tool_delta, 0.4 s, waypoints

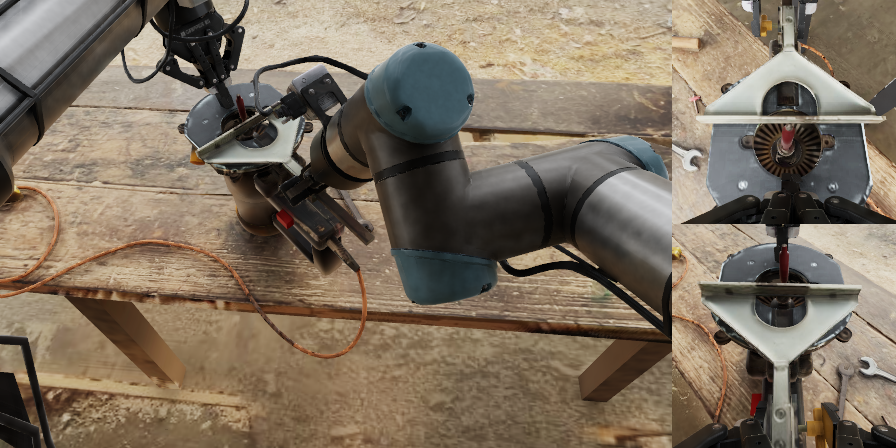R -53 538 432, -34 85 42, 77 -1 64, 47. L -181 517 564, 24 93 -29, -77 0 -64, 1. Camera 756, -4 83 56, 100 5 0

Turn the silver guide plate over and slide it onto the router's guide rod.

R500500500500500500519 L504500485500500500499
